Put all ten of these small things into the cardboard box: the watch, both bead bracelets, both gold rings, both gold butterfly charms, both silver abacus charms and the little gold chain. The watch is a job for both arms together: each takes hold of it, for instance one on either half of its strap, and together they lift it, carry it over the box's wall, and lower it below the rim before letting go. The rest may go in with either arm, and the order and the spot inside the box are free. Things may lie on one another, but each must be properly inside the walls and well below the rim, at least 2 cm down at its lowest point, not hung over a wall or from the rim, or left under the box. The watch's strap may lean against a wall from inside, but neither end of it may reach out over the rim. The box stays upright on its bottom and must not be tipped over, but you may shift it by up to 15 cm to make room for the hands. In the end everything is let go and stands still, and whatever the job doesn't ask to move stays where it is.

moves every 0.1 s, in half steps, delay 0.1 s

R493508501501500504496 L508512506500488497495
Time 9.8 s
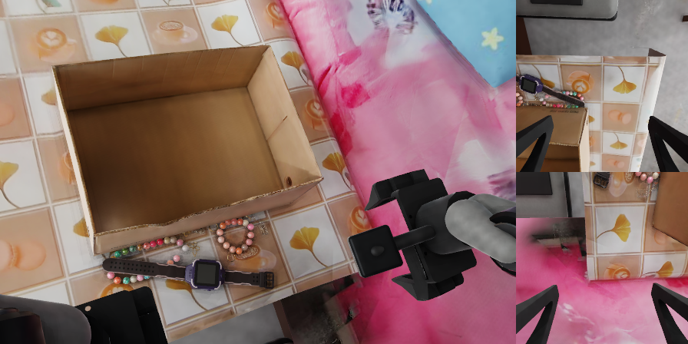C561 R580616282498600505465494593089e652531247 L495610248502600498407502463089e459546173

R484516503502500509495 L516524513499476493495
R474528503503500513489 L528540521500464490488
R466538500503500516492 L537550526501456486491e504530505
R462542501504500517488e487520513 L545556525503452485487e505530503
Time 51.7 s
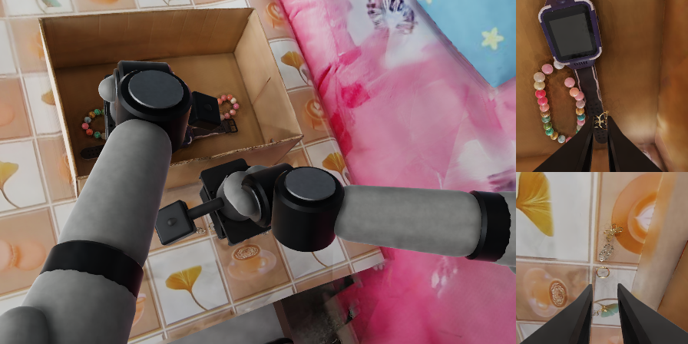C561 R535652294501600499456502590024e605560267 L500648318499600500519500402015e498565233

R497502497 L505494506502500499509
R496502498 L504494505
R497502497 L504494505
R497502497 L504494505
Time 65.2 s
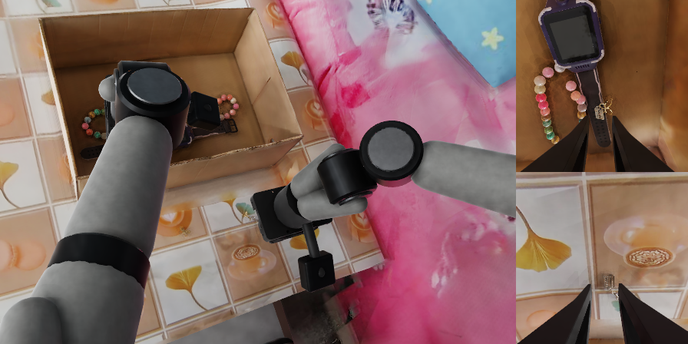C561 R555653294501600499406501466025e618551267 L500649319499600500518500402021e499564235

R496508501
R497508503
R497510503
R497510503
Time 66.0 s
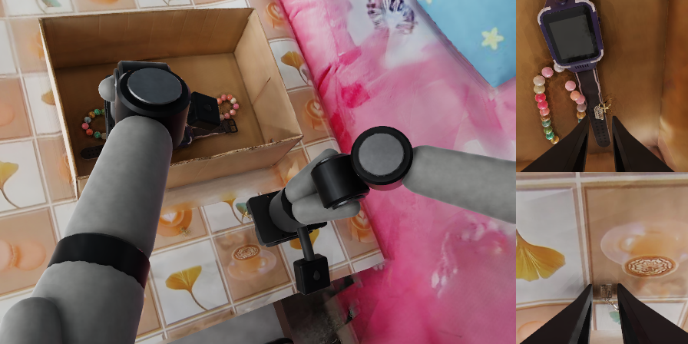C561 R555656294501600499406501465022e617553267 L500649319499600500518500402021e499564235

R501506504502502499495
R502506506502502499495
R505506506502502499495
R507506505502502499495
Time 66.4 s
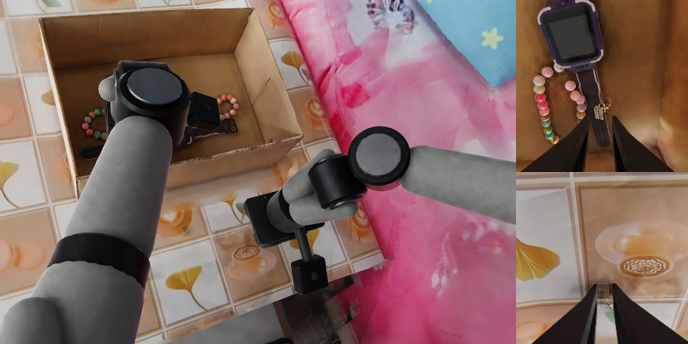C561 R554656293501600498406500465014e616554267 L500649319499600500518500402021e499564235

R506506508502502499495
R506506508502502499495
R508506506502502499495
R508508506503502497495
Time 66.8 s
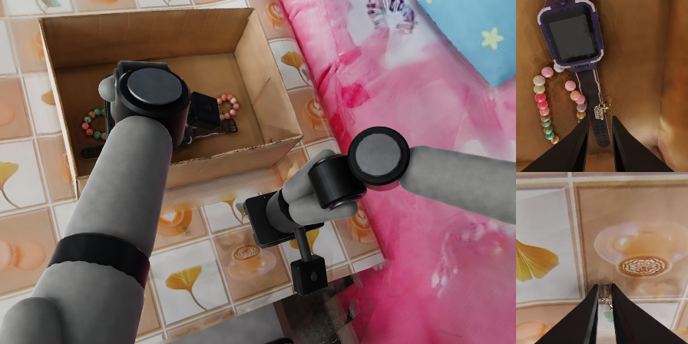C561 R554656293501600498406500465012e616554267 L500649319499600500518500402021e499564235

R508506506502502499509
R508506506
R506506508
R506506508
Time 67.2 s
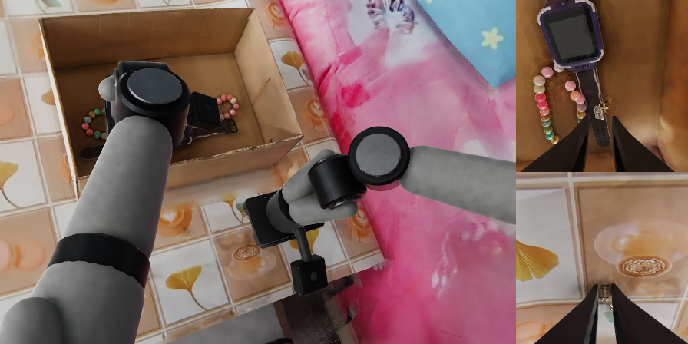C561 R554656293500600498406500465013e616553267 L500649319499600500518500402021e499564235

R508506506
R508508506
R508506506
R508506506
R506488508
R506468508
R513432518503520503500 L498480501
R509402526502536506500 L498460501
R527400548504546507500 L497418503
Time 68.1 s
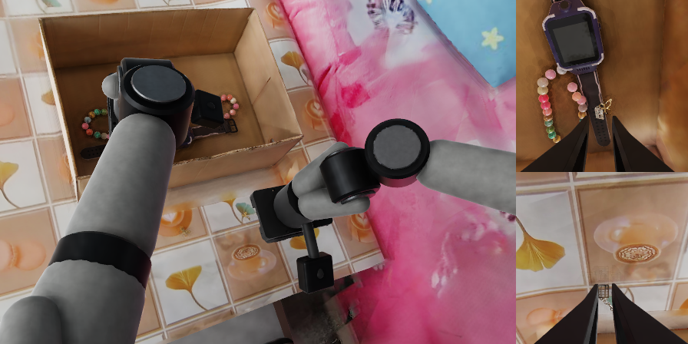C561 R554648294498600498404498473013e620549266 L502646320500600500518500402021e498562234

R540408561503552510500 L486392496
R553418576503554510500 L487378490
R557422585505552509500 L490378482
R538434593506552508500 L490406444500500500505
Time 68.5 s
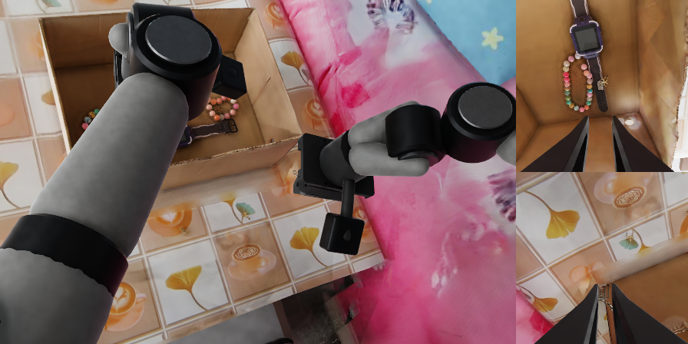C561 R561631306490599502401490508013e630538263 L503624319500600501517501402021e489554230

R519444591505552509500 L484430415500500500505
R471464581506552511500 L455472392497492503506
R438480572508552509500 L434502386497488503500e432458411
R400500552506546511500 L439534389498484501500e443474415
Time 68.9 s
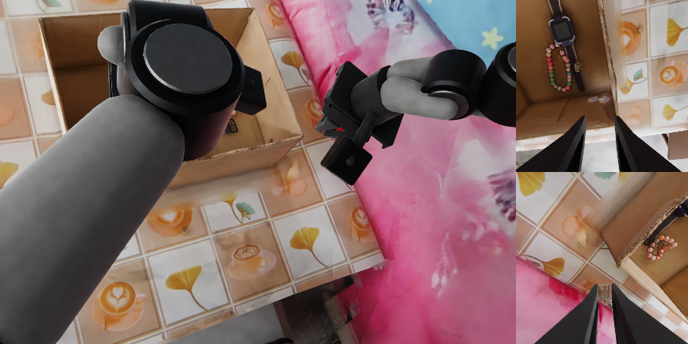C561 R563621325486598513412481544013e630536263 L501612302501600501518501402028e477545218

R386518538505542509500 L453548396500482503500
R395542533505546509500 L512564436500484500500
R403554534506548508500 L565584462497486500500
R426574533508546506500 L603584495497490497500
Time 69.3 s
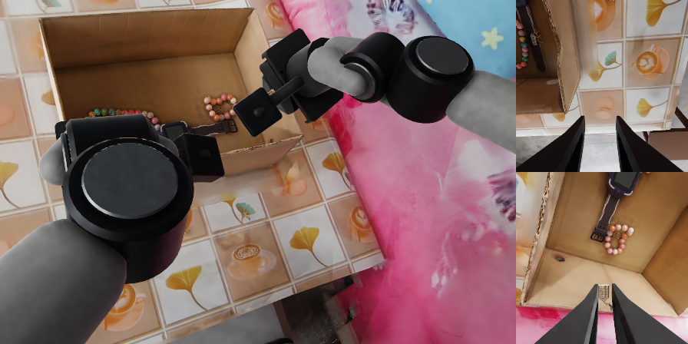C561 R543626335486596524434473570013e615546268 L496621286499600500530501405029e470544208

R440584531509542505500 L615572516500494497500
R462588516504524505500 L598576530502492499500
R474584506500506503500 L587586529502490499500
R487562503 L562592516500492500500
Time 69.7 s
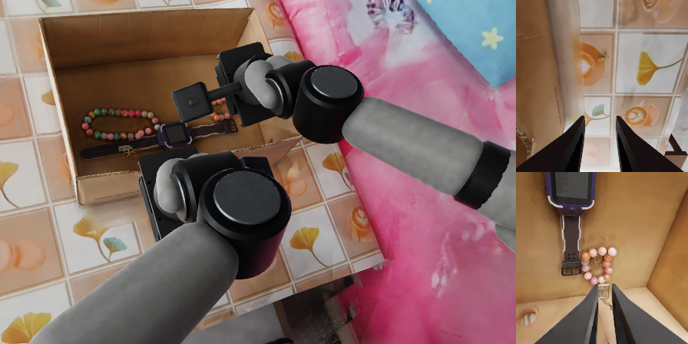C561 R534642341490594532453467582013e598559268 L516636289500600500537499407029e479557218

R493544501 L542590507
R492518499 L515568503
R490502498 L504552502
R493496501498498501514 L497528503
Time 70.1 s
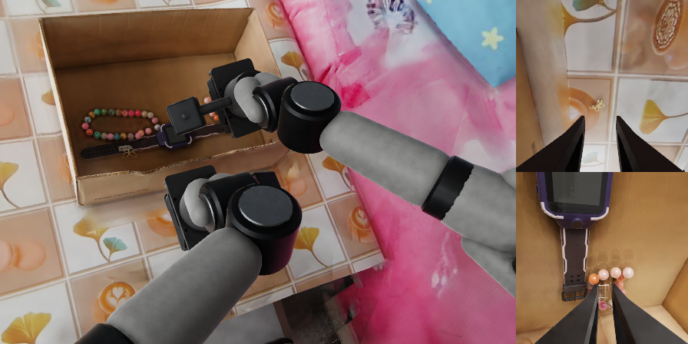C561 R534651342491594532453468582013e593564266 L523651290500600498539498408029e487568222

R496496501498498501514 L501512502
R493494501501500502509 L500504503
R497494503 L498504504
R498496501 L498504504
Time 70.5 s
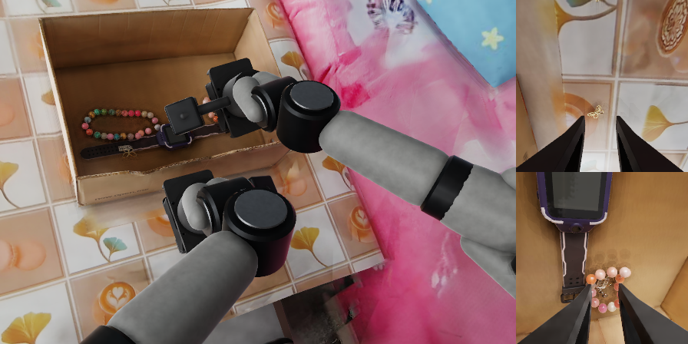C561 R533651341490594531453468582025e592564266 L524653290500600498539498408029e488570222

L500504503
L498504501
hold
hold
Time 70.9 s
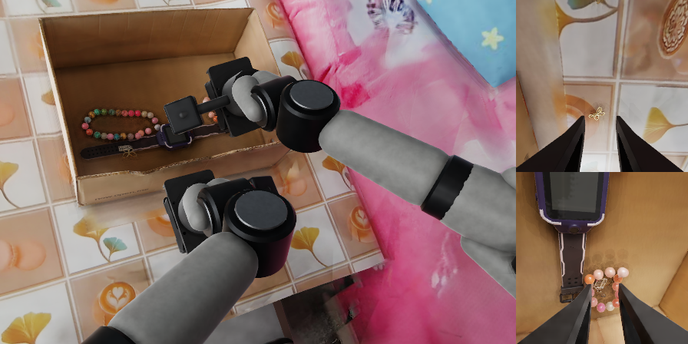C561 R533650342490594532453467582025e592564266 L524653290500600499539499408029e488570222

hold
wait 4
L498504501
L498508501
L498510501
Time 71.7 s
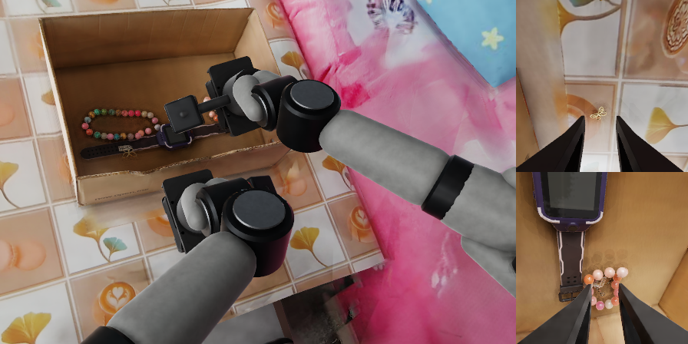C561 R533650342490594532453467582026e593564267 L523654290500600499539499408029e488570222

L500508500
L500508503
L500508503
L500510500
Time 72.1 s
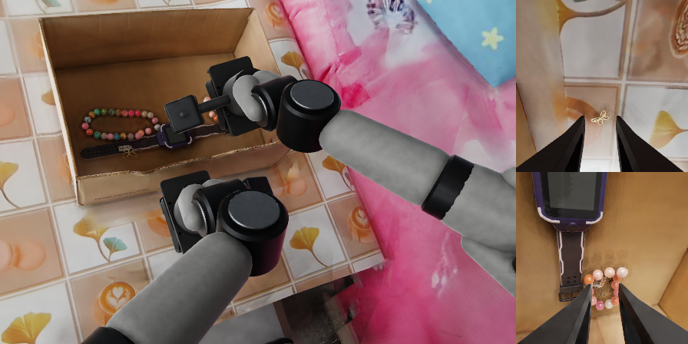C561 R533650342490594532453467582026e593564267 L523656290500600499539499408029e489571222

L503506500
L503508500
L502510499
L502510499500500500495
L502510499500500500495
L505510496499500498495
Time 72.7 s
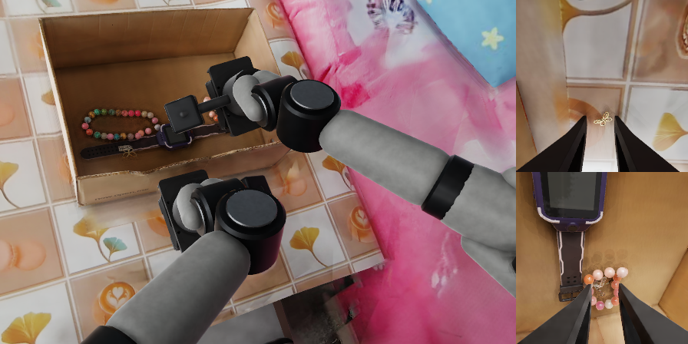C561 R533650342490594532453467582026e593564267 L522656291500600499539500408024e489571222

L503510495499500498495
L505510493499500498495
L505508493499500498495
L504510492499502498495
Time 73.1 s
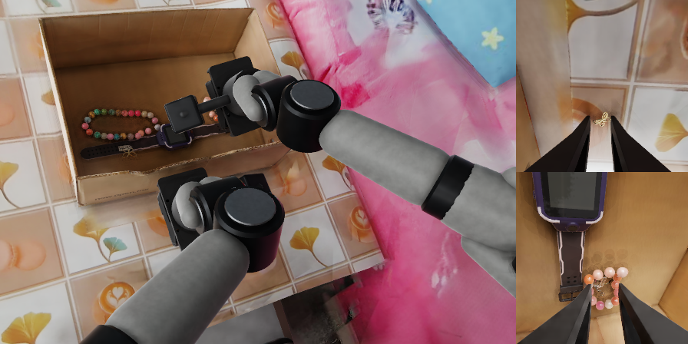C561 R533650342490594532453467582026e593564267 L522656292500600500540500408017e489572222

L505504491497502500495
L507502489499500498495
L504502492499500498495
L504502492499500498509
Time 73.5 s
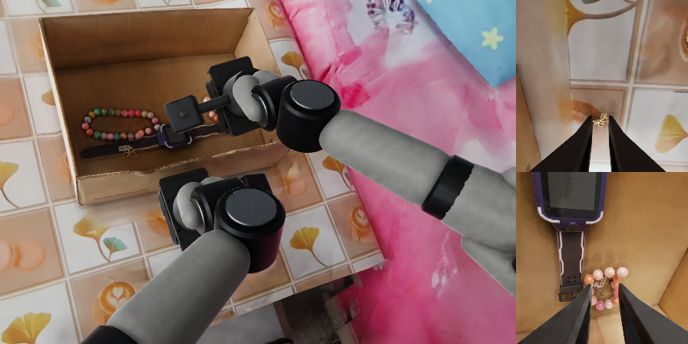C561 R533650342490594532453467582026e593564267 L523656292500600500540500408015e489572222

L501502494
L501502494
L499504493
L499502496
L499502496
L499502496
L499502496
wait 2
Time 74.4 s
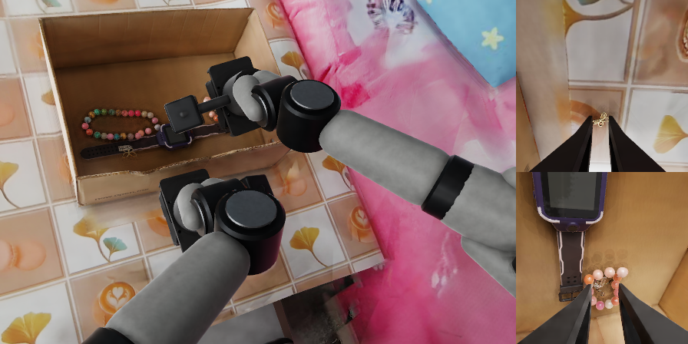C561 R533650342490594532453467582026e593563267 L523656291501600500539500408015e489572222

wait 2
R500482500 L500486497
R500462500 L500470497
R503422503493502498500 L497432503504508505500
R508394504489504496500 L492398515511514507500
R522382498489504496500 L477386519515516508500
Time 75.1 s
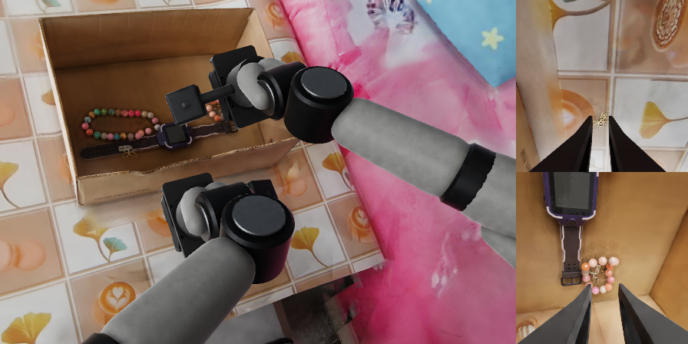C561 R533640341491595530453469583026e597558268 L523650289500600500537500407015e486568221

R538388486488504495500 L459394513515514508500
R569418471485506494500 L440410509511512507500
R594438463488508495500 L428418513511512507500
R608464452486508493500 L421430524511512507500
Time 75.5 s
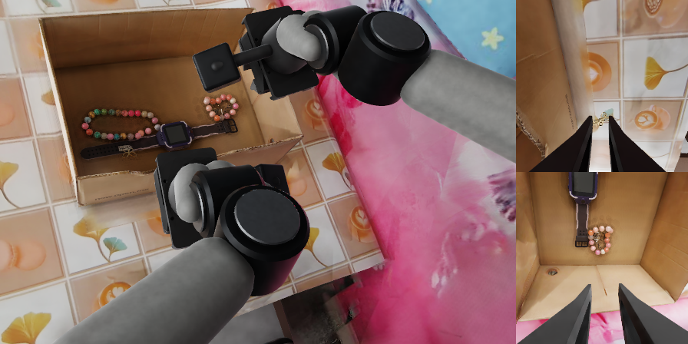C561 R540619336492597522454477586026e608545269 L515631290496600508527509404015e478555217

R611480446486506493500 L419434536512512505500
R592498429485506494500 L429450559509510505500
R577512415483508496500 L442466577507508505500
R529532406485506497500 L473490593505506503500
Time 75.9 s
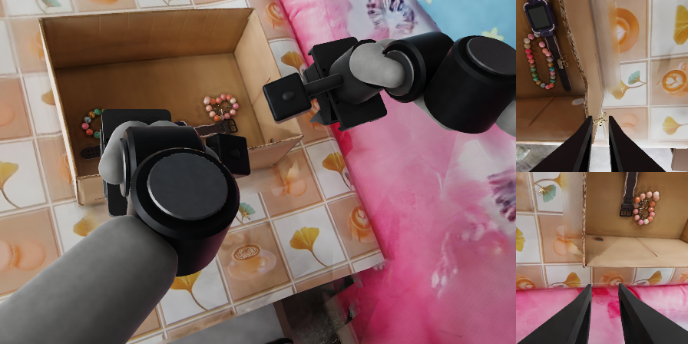C561 R559616323497599513457487589026e625537265 L499622297494599514520515403015e473548213

R490546407487504497500 L507504603506506501500
R454562416487502497500 L526528598
R436574423486502499500 L530548587
R437590443487502500500 L523574559
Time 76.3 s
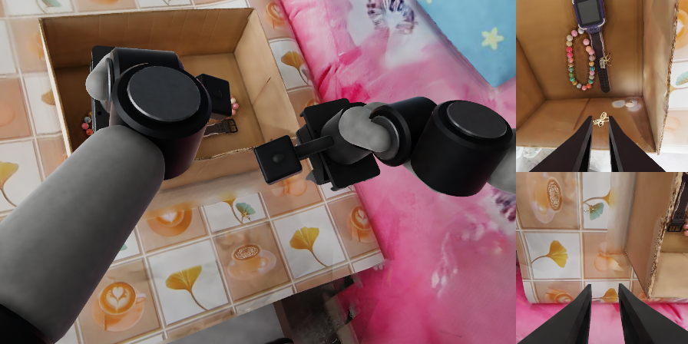C561 R557626306500600505460495592026e626541265 L496626316492598516518517403015e481552223

R450602458489502499500 L520582546
R471600475493502498500 L514576530
R483588488 L515566518
R489562496 L514544514
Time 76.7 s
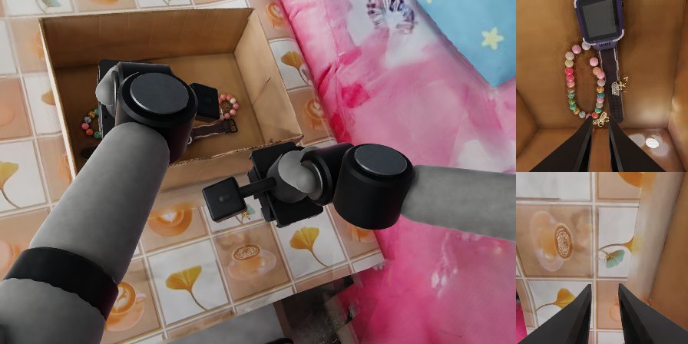C561 R549645299501600499462502593026e617553267 L497643322493599515518516403015e492561230

R493544498 L513528513
R492522499 L510506512503502500514
R494508502 L507494512504502502514
R494502502 L506490513504502502508e503506500
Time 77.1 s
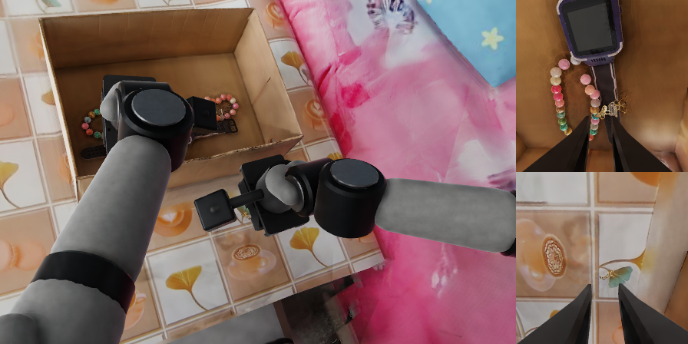C561 R549652299501600498462502593026e615559266 L498649322493599515518516403023e495564231

R496502501 L503490513
R496500501 L505492509
R496500501 L507492505
L505492506
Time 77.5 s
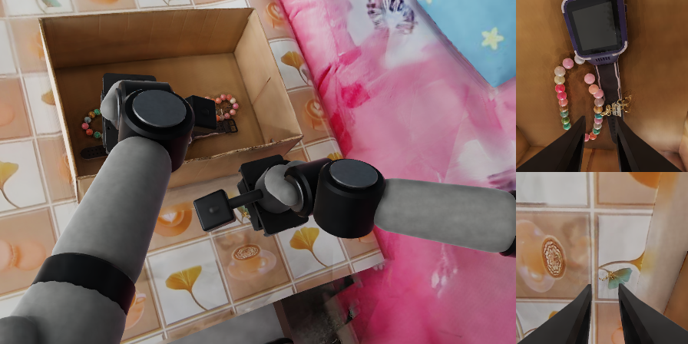C561 R548653299501600498462502592026e615559266 L498649323493598516517517403028e495565231

L505494506
L501496504
L500496503
hold
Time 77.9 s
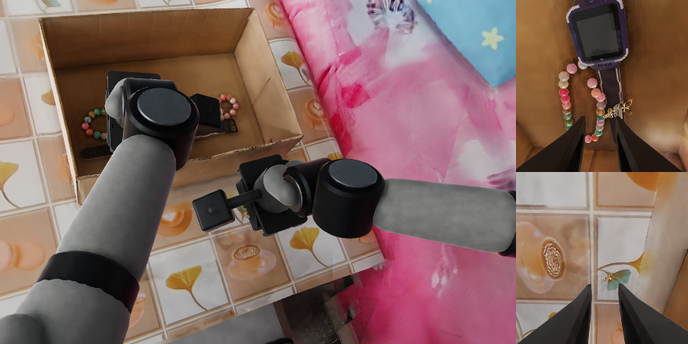C561 R548653299501600498461502592026e614559266 L499648323493598516517517403028e496565231

hold
R498506501
R497512500
R496514498
R495510497
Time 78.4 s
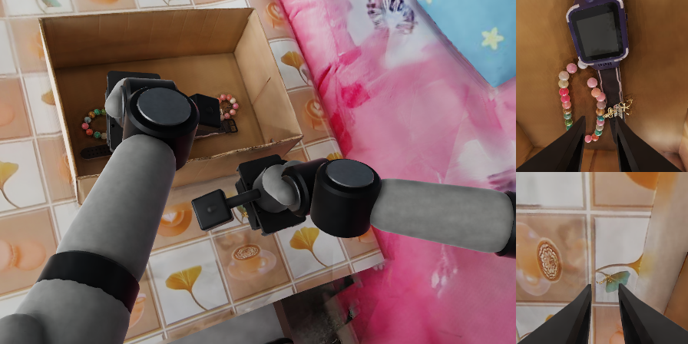C561 R548654299501600499462502592026e614560266 L499648323493598516517517403028e496565231

R497508500
R498510501
R500510500
R500508497
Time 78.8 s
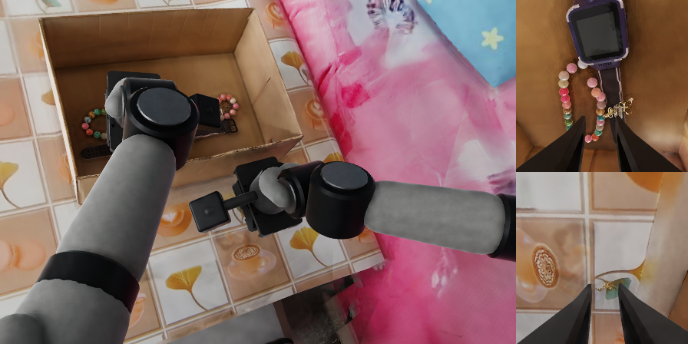C561 R548656299501600499462502592026e613561266 L499648323493598516517517403028e496565231

R499506498500500500495
R499506498500500500495
R499506496498498501495
R501506494497498500495
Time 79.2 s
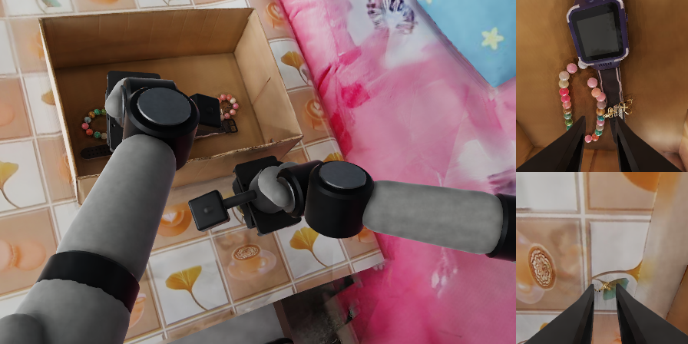C561 R547656300501600499462501592020e613561266 L499648323493598516517517403028e496565231

R502506493497500500495
R501506492499500498495
R501504492499500498495
R501504492497500500495
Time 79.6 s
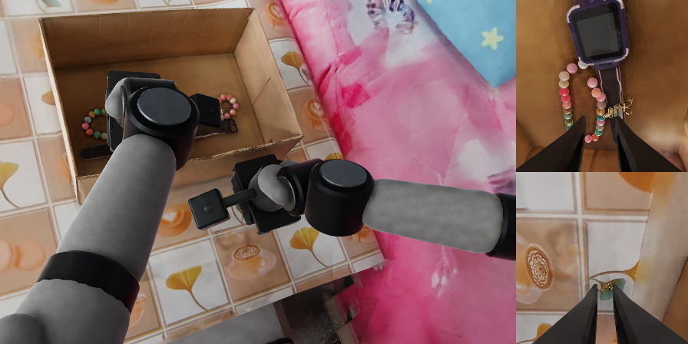C561 R547656300500600499461501592014e613561266 L499648323493598516517517403028e496565231

R502504493497500500495
R502504496499500498495
R502504496499500498509
R501502494
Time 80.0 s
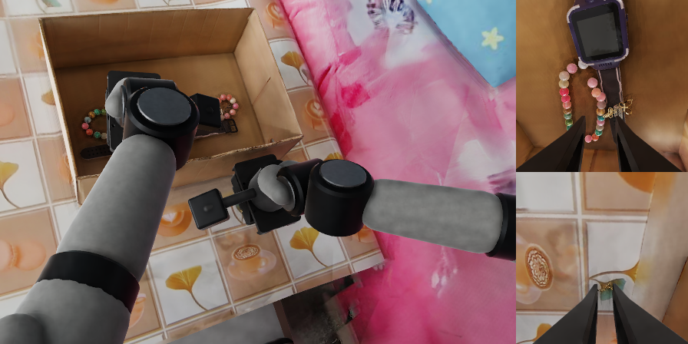C561 R547656300500600499461501592014e613561266 L499648323493598516517517403028e496565231

R501504494
R501502494
R501502494
R501502494
R501502494
R501502494
R501484494 L500486500
R501466494 L500474500
R501422504510498502500 L496446498497504500500
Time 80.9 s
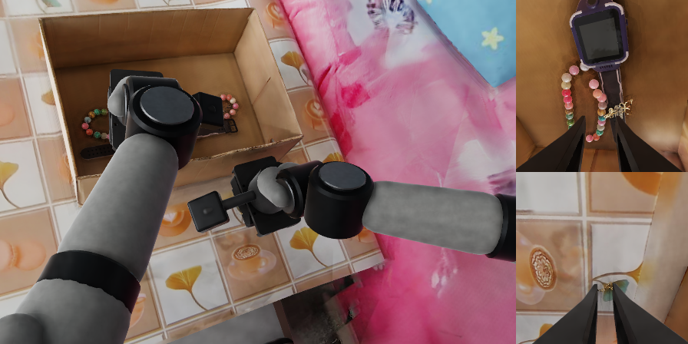C561 R547656298501600498461502592014e614560266 L500646324493598517516518403028e495564231

R504384523524496506500 L491428492494510499500
R505370540530494509500 L480418485494516499500
R510378546529494507500 L472420479494518499500
R517392567529494507500 L458438459492518499500
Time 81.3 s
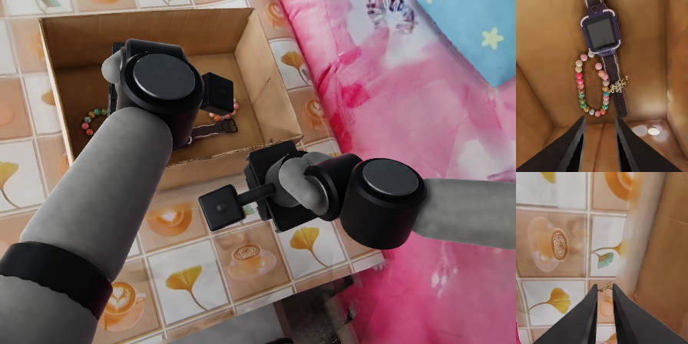C561 R546636300496599511456489589014e620550266 L499632322496599514508515401028e488558228

R516400585530494509500 L452450449492518499500
R509424607528492508500 L445462439492518499500
R500440622528492508500 L442468436492518499500
R472474617517496504500 L444474432490518500500
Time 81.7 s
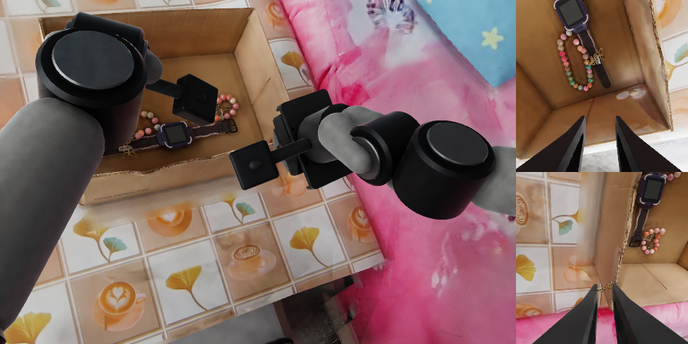C561 R549621315490596527452472583014e624541266 L491622313499599510494510401028e478550220

R448498603507500502500 L447480430491518502500
R422530575 L454484426491518502500
R417554556 L459486422492518499500
R436582535 L471488418492516499500
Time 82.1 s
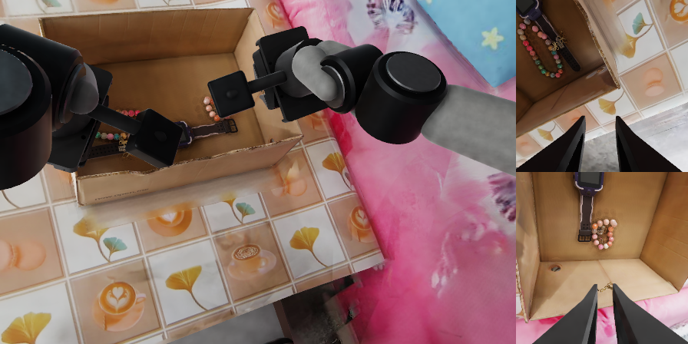C561 R540623336489594533453466581014e612547268 L483618299499600505479504402028e470543209

R455596521 L477490415493512501500
R473588515 L493496425497506500500
R486576509 L499498439e482482447
R489550506 L500502459e488492463
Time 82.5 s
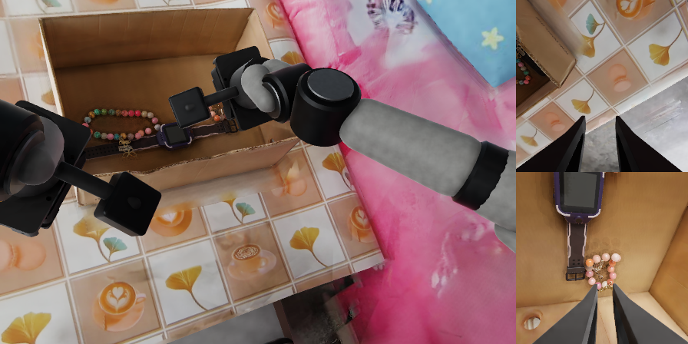C561 R533643339490595531452468582014e598559268 L480616284498600500471500404028e466537198

R492530506 L496510470
R492508509504500502514 L494510484
R495492512504500502514 L500506490
R496486514504500502509 L502506496
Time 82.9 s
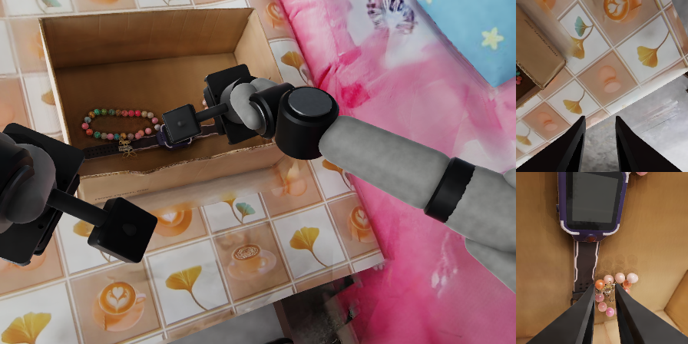C561 R532651339490595531452468582023e594563267 L480616279498600501472501404028e464535194

R500486513 L500506497
R500486513 L500506497
R500486513 L500506497
R502490512 L500506497
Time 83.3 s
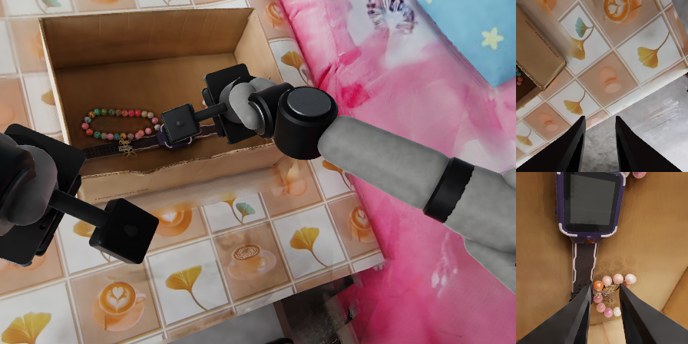C561 R532651339490595531452468582027e593563267 L480616279498600501471501404028e464535193

R502492509
R500496503
hold
hold
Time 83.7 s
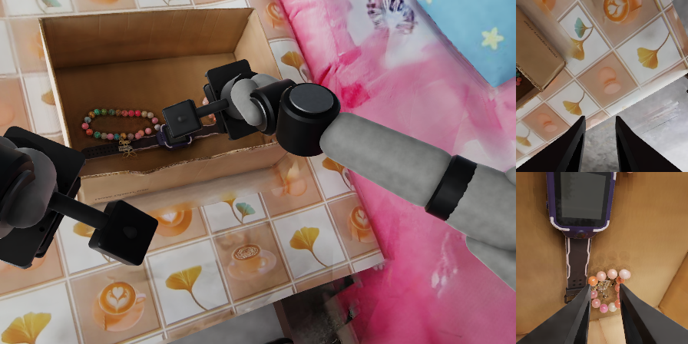C561 R532650340489594532452467581027e594563267 L480616279499600501472501404028e464535193

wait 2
R502472499
R503446497497498500500
R524414488489498496500
R545398479481496493500
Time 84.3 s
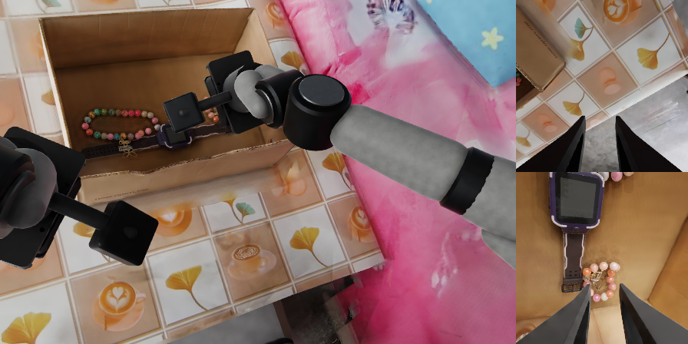C561 R532642339488594531450467580027e598559268 L480616279499600501472501404028e464535193

R568402469478494489500
R584412464480494488500
R593434449477494488500
R598446442477494488500
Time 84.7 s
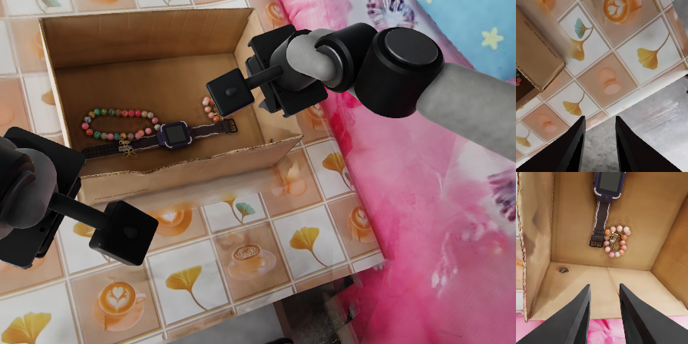C561 R543623332492598517445481581027e613544268 L480616279499600501472501404028e464535193

R604458437477492488500
R605466436477492488500
R595482442485496492500
R583494447492500496500
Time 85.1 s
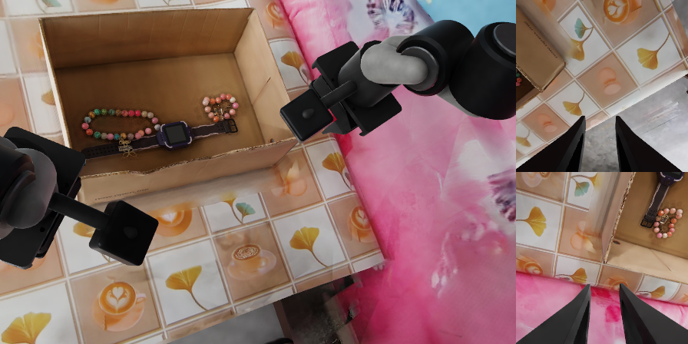C561 R562614320499600503439497579027e627533264 L480616279499600501472501404028e464535193

R556510461
R536518478
R513512487
R501510486
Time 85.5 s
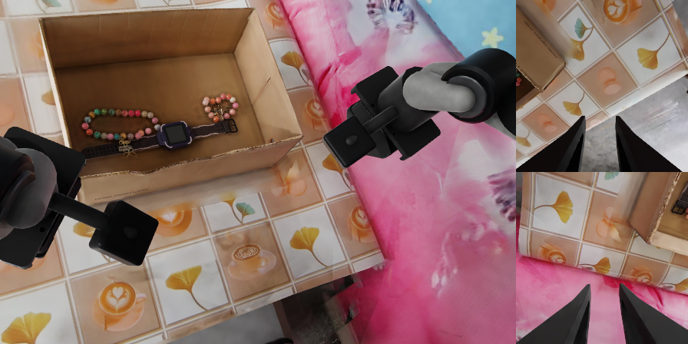C561 R573615315500600502439499579027e635529259 L480616279499600501472501404028e464535193

R498506491
R499506493
R499506493
R499506493
R499504493
R499502496
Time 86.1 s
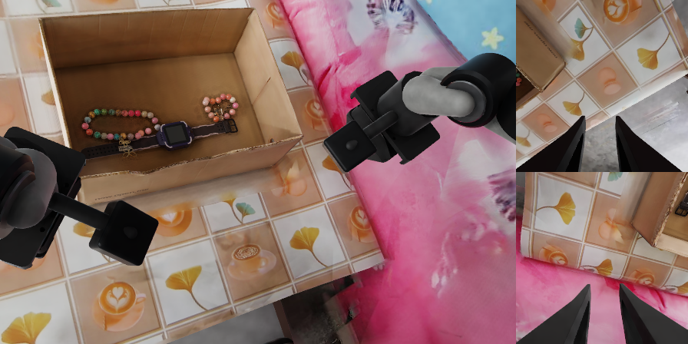C561 R573616314500600501439499579027e636529259 L480616279499600501472501404028e464535193

hold
hold
hold
hold
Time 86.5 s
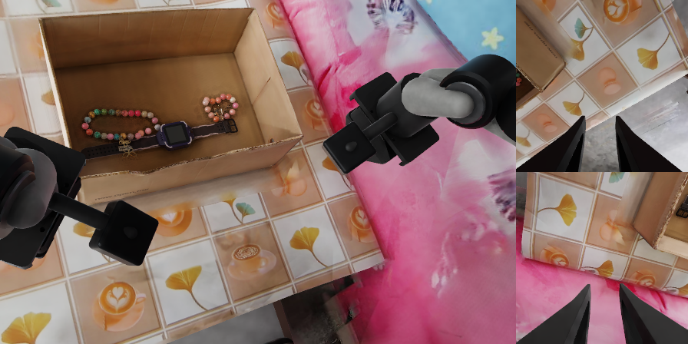C561 R573616313500600501439499579027e636529259 L480616279499600501472501404028e464535193

hold
hold
hold
hold
